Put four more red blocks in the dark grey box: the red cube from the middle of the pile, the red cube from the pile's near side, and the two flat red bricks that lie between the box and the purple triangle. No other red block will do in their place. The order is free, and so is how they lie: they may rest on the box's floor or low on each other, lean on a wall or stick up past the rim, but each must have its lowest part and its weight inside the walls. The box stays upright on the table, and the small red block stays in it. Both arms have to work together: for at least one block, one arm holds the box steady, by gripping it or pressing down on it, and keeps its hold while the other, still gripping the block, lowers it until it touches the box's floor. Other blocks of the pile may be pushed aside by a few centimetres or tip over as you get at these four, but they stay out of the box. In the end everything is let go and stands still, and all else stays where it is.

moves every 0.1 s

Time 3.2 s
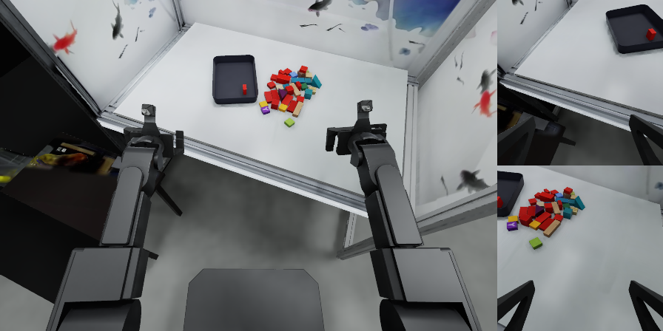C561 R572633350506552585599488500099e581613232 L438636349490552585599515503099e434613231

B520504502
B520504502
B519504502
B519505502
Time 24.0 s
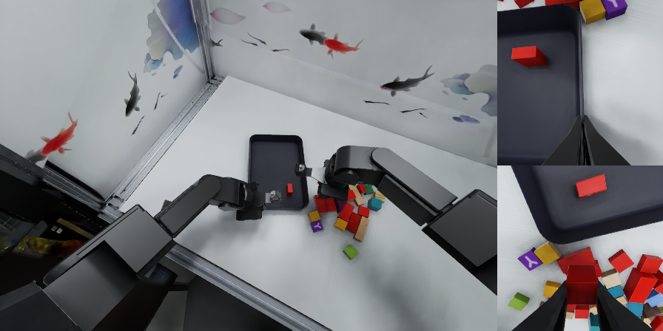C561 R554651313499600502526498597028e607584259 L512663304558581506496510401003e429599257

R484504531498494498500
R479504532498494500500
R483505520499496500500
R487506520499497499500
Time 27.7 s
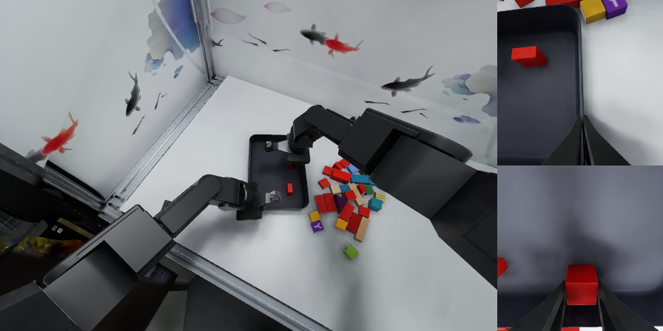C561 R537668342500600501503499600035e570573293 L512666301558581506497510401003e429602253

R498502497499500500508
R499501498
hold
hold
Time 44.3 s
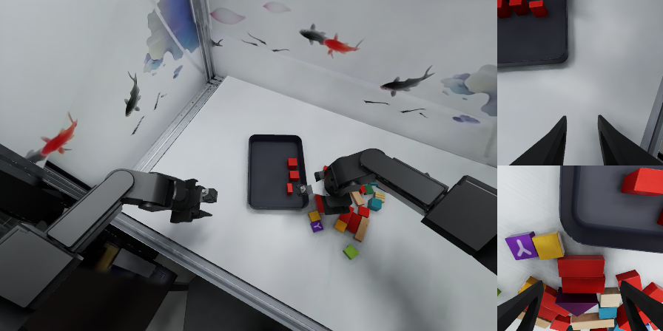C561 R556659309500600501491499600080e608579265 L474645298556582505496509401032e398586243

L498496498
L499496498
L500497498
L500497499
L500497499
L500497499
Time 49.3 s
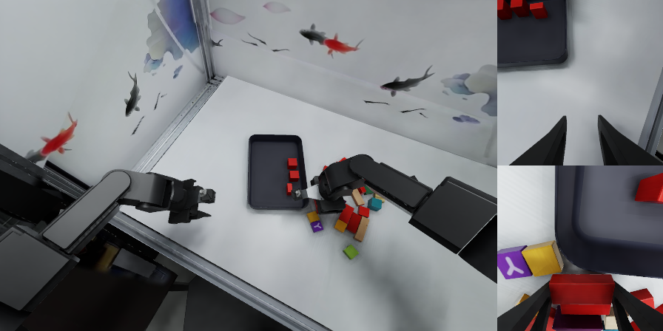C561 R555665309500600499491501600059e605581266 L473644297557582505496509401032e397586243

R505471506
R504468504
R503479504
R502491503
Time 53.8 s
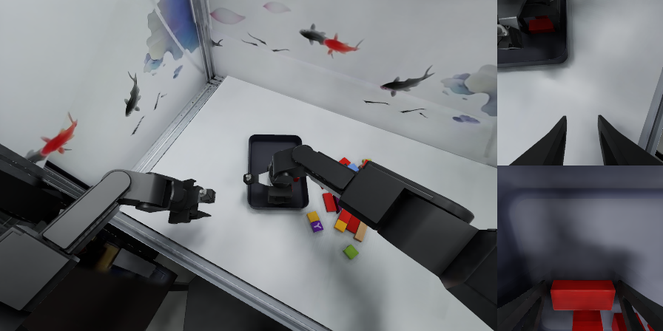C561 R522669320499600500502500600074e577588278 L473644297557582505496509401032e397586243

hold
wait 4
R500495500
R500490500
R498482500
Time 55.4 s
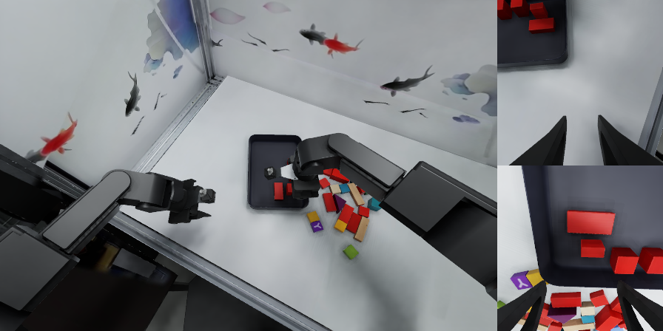C561 R536652317501600501497499600074e595583272 L473644297557582505496509401032e397586243

R529495491500498503500e529487492
R543497490500497499500
R532497494
R526498492500499500500
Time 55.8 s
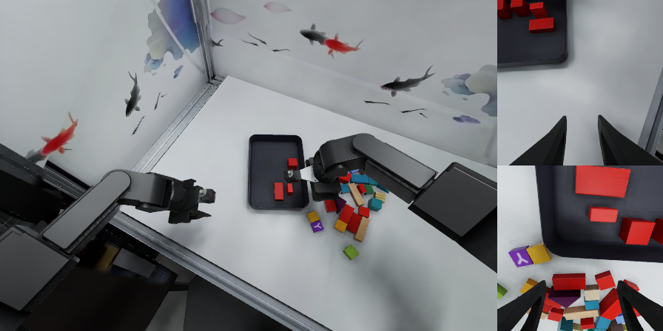C561 R548654312500600501494499600074e604582266 L473647293557582506496510401032e397589238

R526498490500497501500
R536499489
R533500491
R519506493
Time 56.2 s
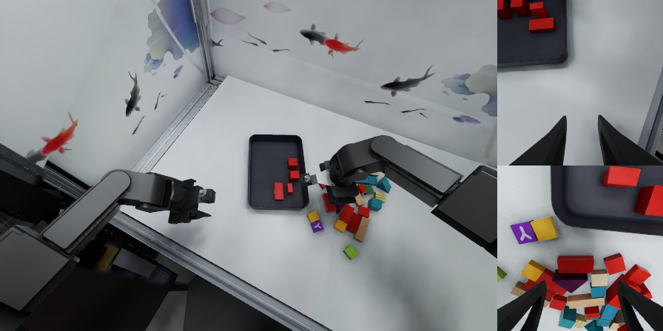C561 R558654309501600501491499600074e610578263 L473647293557582506496509401032e397589238

R510511495500499501500
R509513494
R510513493
R508510493
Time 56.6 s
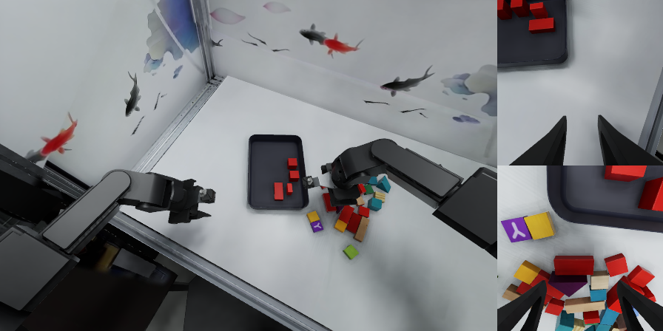C561 R560654313500600502491498600074e611576266 L473644297557582505496509401032e397586243

R506510493
R505510494
R504511493
R503512493
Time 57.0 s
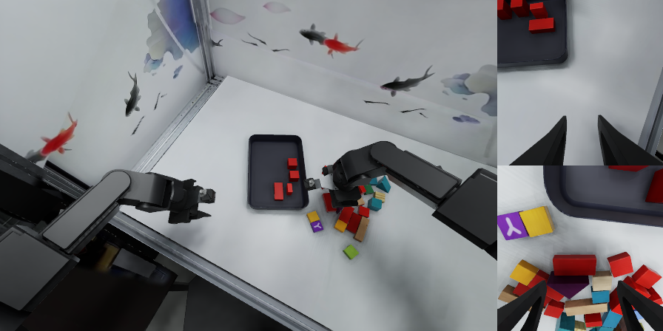C561 R562657313500600502491498600074e611576266 L473644297557582505496510401032e397586243

R501511493
R499508493
R498505494
R499503494
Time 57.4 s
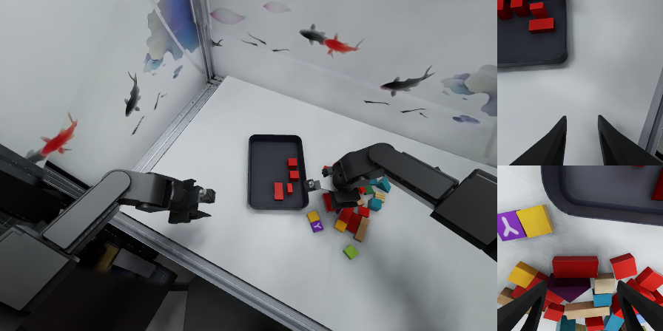C561 R562658312500600502491498600074e610576266 L473644297557582505496510401032e397586243

R499503494
R498503494
R499502496
R499501498
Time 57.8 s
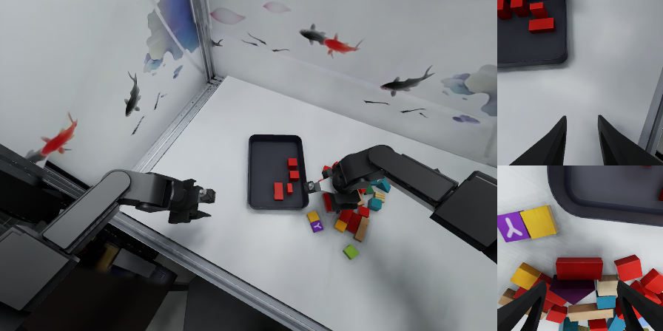C561 R562659311500600501491499600074e610577265 L473644297557582505496510401032e397586243

hold
hold
R499503499
R499505499
R501508499
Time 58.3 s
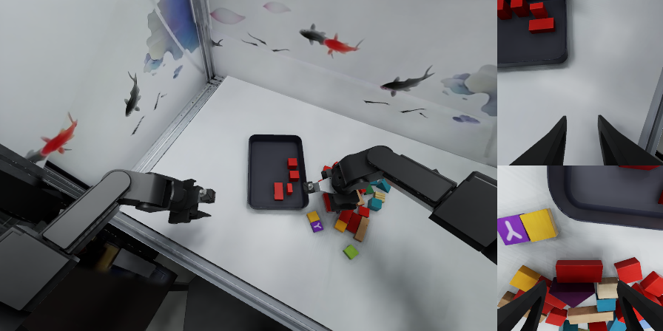C561 R562660311499600501491499600074e610577265 L473644297557582505496510401032e397586243

R502510498
R502510498
R502507498
R501507499
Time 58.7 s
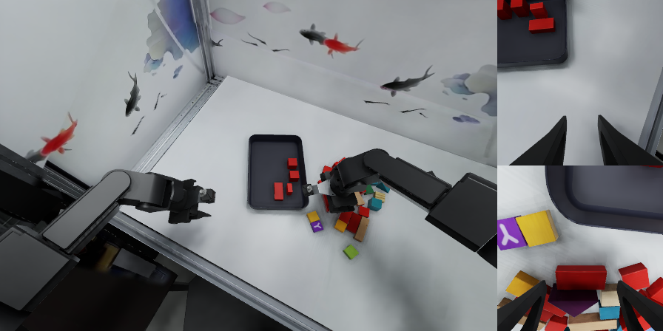C561 R562663311499600501491499600074e609578265 L473644297557582505496510401032e397586243

R502508500
R502509500
R502509500
R502506500
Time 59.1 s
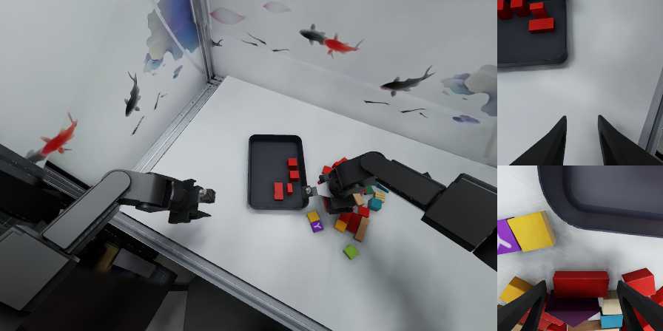C561 R562665310499600501491499600074e608578266 L473644297557582505496510401032e397586243

R502506500
R502507501
R502506500
R502505500
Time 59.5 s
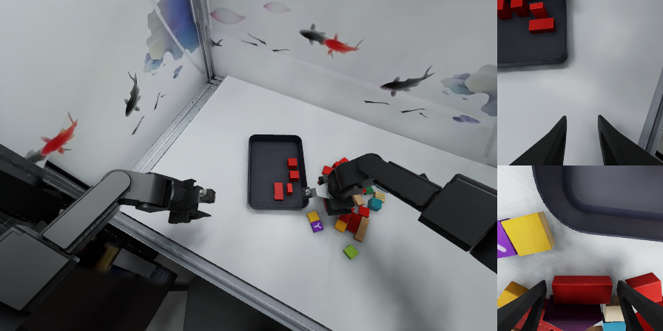C561 R562667310499600500491500600074e607579266 L473644297557582505496510401032e397586243

R502505501
R502504501
R501502501
R501500501
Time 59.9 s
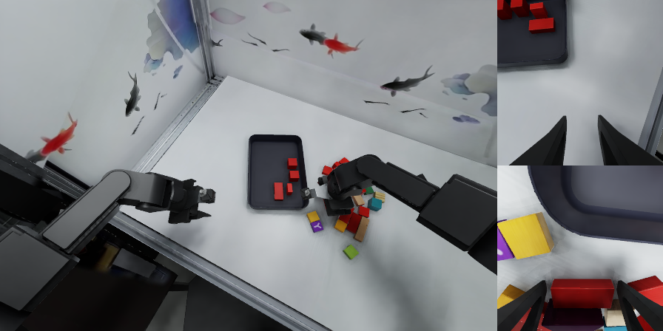C561 R562669310500600500491500600074e607579266 L473644297557582505496510401032e397586243

R502500501
R502500502
R502500501
R502500501
R502500501
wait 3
R501500500500500500495
R501500501500500500495
R501500501500500500491
R501500500500500500491
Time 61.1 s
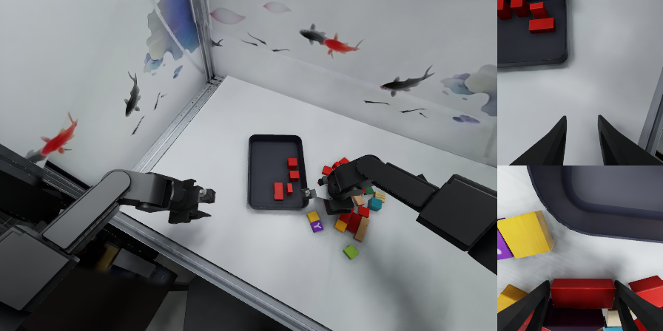C561 R562669310500600500491500600064e607579266 L473644297557582505496510401032e397586243

R500500500500500500491
R500500500500500500494
R500500500500500500495
hold
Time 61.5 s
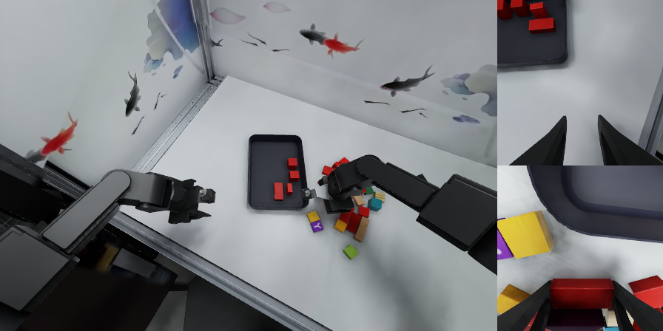C561 R562669310500600500491500600060e607579266 L473644297557582505496510401032e397586243

hold
R499498501500500500506
R500495501
R499491502
R498488504
R499481505
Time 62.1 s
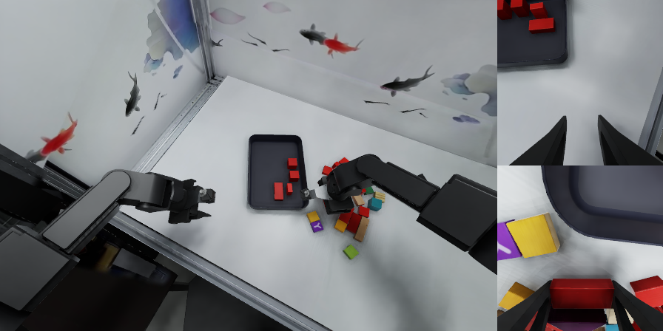C561 R561668309501600499490501600060e607579266 L473644297557582505496510401032e397586243

R502476508
R502469509
R500466508
R499476507503500502500
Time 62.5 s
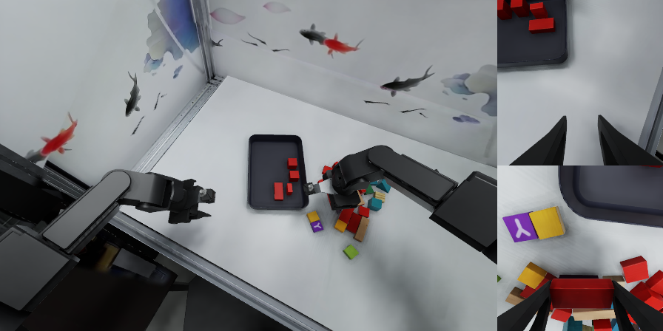C561 R562658310501600498491502600060e610577265 L473644297557582505496510401032e397586243

R499488507503500502500
R500494504
R501495504
R501496504
R501496504
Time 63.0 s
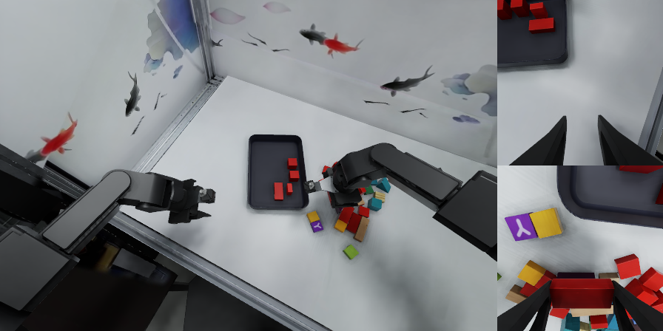C561 R562656310500600500491500600060e611576265 L473644297557582505496510401032e397586243

R501497503
R501498502
R500499502
hold
hold
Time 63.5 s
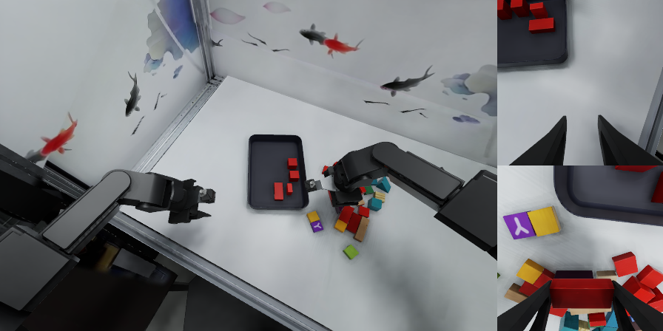C561 R562656311500600500491500600060e612576265 L473644297557582505496510401032e397586243

hold
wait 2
R488500502
R476500504499502500500
R461500505
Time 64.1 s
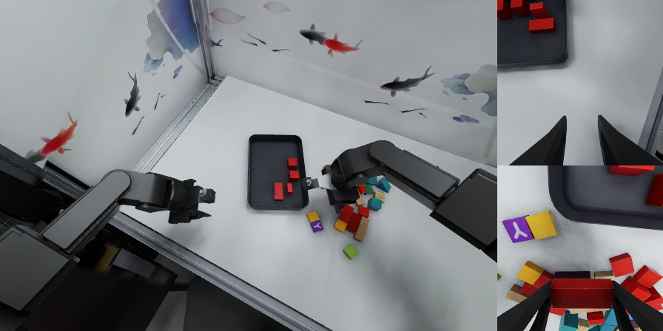C561 R561655312502600500492500600060e610576266 L473644297557582505496510401032e397586243

R453501506500501502500
R458502505500502501500
R461503504
R461502504499502501500
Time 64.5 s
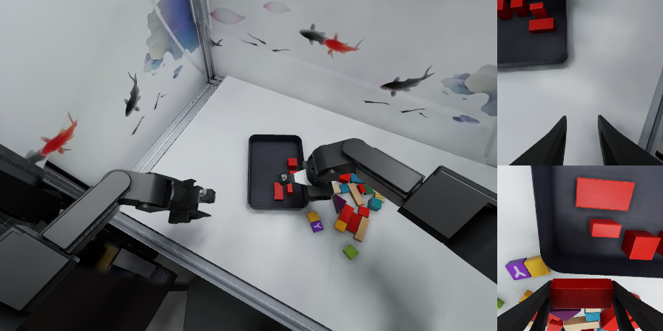C561 R543655315501600502496499600060e599582270 L473644297557582505496510401032e397586243

R458502504499502501500
R470503500
R471503500498501501500
R469503502498502500500
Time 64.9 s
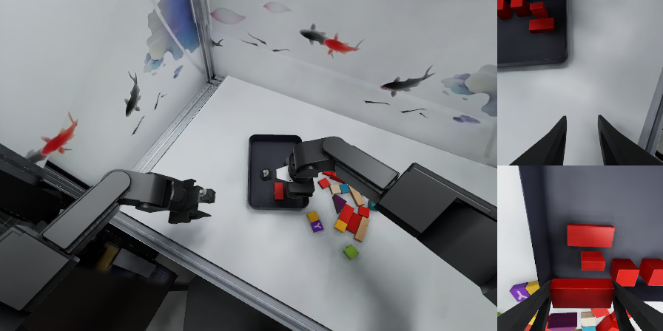C561 R533657314500600502497498600060e592588270 L473647293557582506496510401032e397589238

R460503504499502500500
R466501501
R469505500499500500500
R471510501499502498500
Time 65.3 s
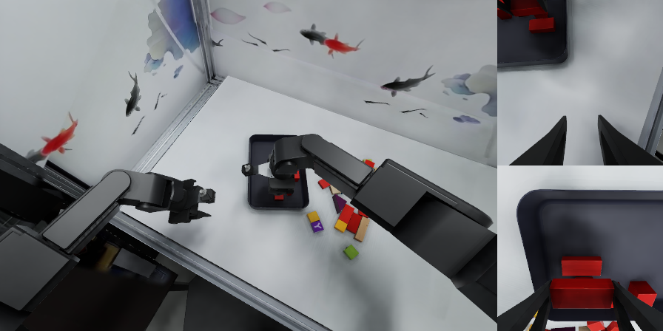C561 R519658317499600502502498600060e581590273 L473647293557582506496510401032e397589238

R465511501
R472507497
R487514498
R496521499499500499500e489497507
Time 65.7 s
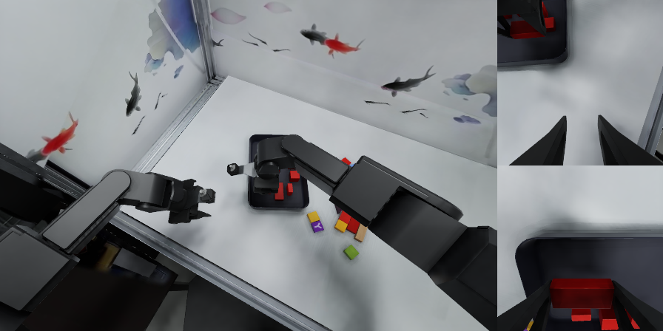C561 R511661318498600502502498600060e573590276 L473647293557582506496510401032e397589238

R497523496498501498500
R493514495
R493512495
R495512496
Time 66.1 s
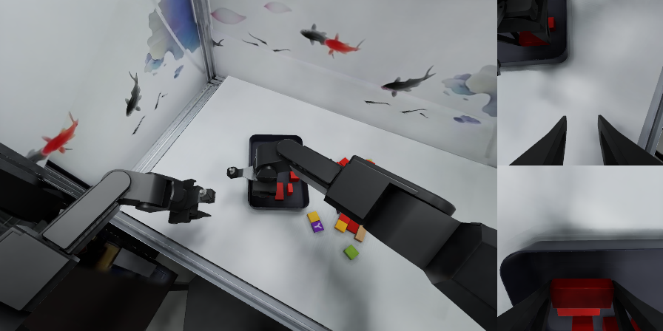C561 R510666318498600501503499600060e571590277 L473647293557582506496510401032e397589238

R498512496
R497509497
R496509497
R496509497
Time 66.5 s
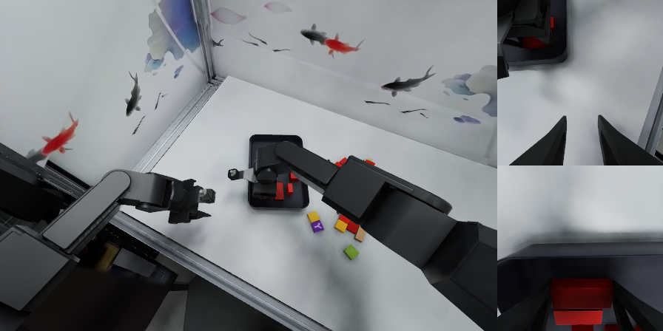C561 R510669318499600501503499600060e569590278 L473647293557582506496510401032e397589238

R496508496
R497507496
R496506496
R496505496
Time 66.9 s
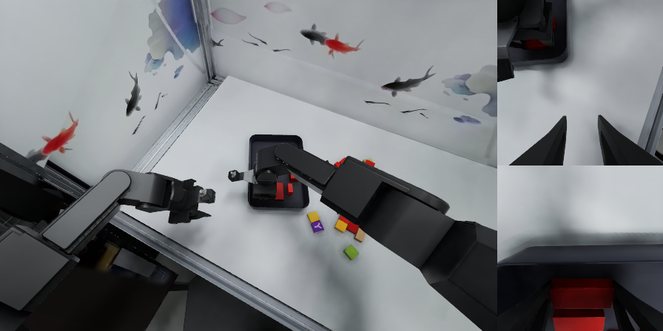C561 R510671318499600501504499600060e568590278 L473647293557582506496510401032e397589238

R495503497
R495502497499498499514
R495502497500498499514
R495502497500499499510
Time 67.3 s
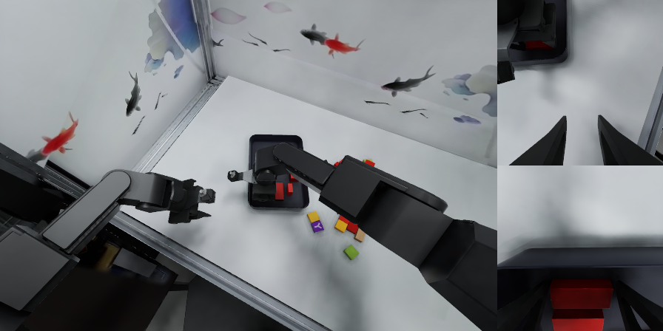C561 R510671318500600501503499600072e568590278 L473647293557582506496510401032e397589238

R497502496
R498502496
R500502497
R500502498
hold
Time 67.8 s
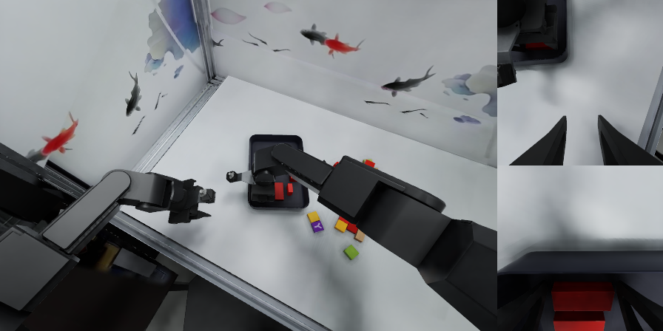C561 R509671317500600501502499600073e567590279 L473647293557582506496510401032e397589238

hold
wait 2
R500495499
R500490499
R498482500
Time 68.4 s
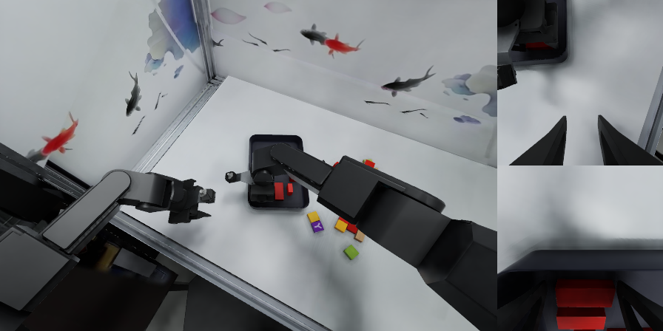C561 R509670317502600500502500600073e567590278 L473647293557582506496510401032e397589238

R500476501
R505464501
R508455500
R512451491502500503500
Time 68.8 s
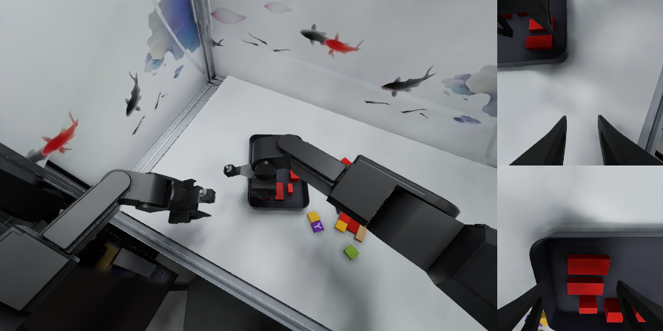C561 R510658315503600499502501600073e572590277 L473647293557582506496510401032e397589238

R516451481502500503500
R519464478502500503500
R517474481503500503500e537488496
R511484491e525486505
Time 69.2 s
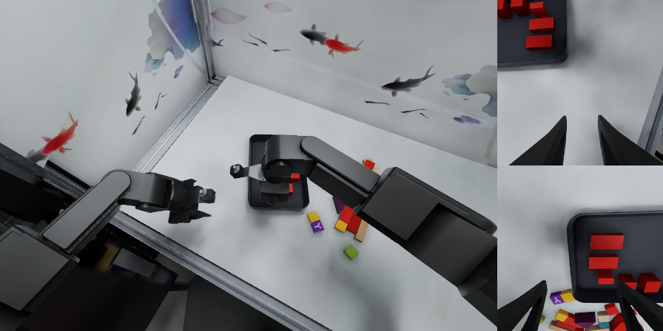C561 R515644306499600498504502600073e584591271 L473647293557582506496510401032e397589238

R511491501503496498500
R502495504
R500496504
R500496503
R500496503
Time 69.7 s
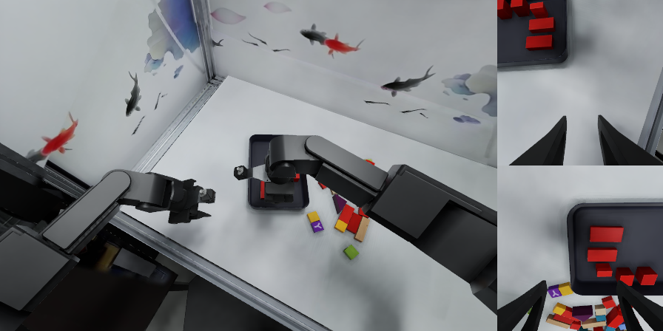C561 R517643306501600500502500600073e587588272 L473647293557582506496510401032e397589238

R500497503
R500497502
R500498501
hold
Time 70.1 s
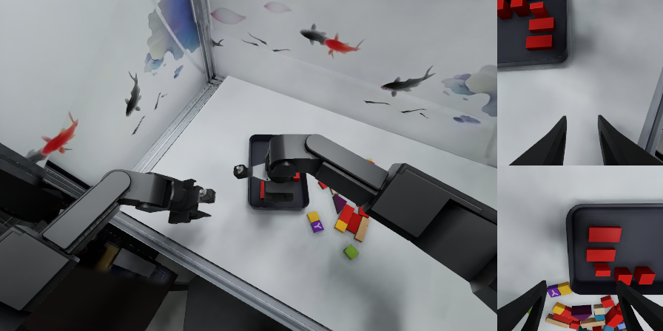C561 R517642306500600500502500600073e587588272 L473647293557582506496510401032e397589238

hold
hold
hold
hold
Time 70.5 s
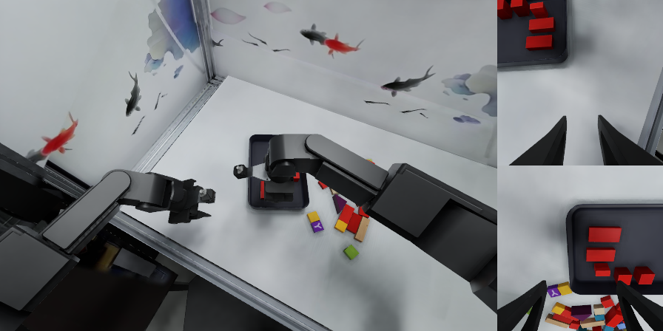C561 R517642306500600500502500600073e587588272 L473647293557582506496510401032e397589238

hold
hold
hold
hold
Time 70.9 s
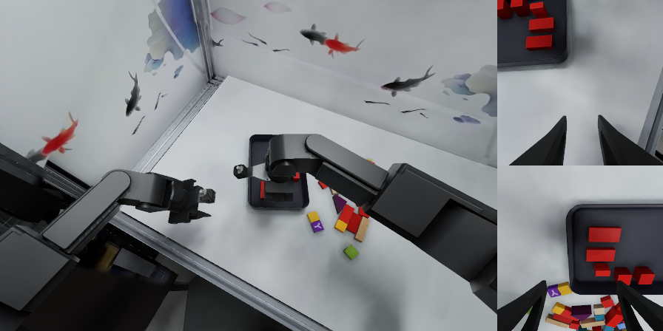C561 R517642306500600500502500600073e587588272 L473647293557582506496510401032e397589238

hold
hold
hold
hold
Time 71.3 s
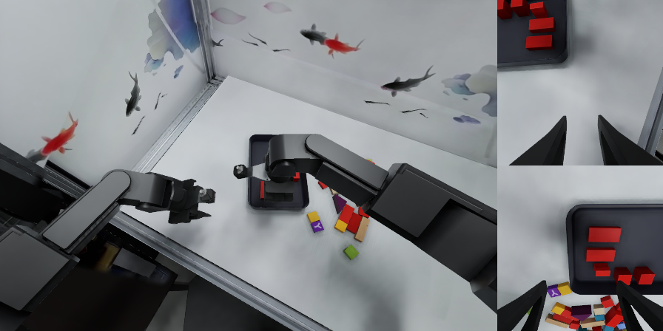C561 R517642306500600500502500600073e587588272 L473647293557582506496510401032e397589238

done
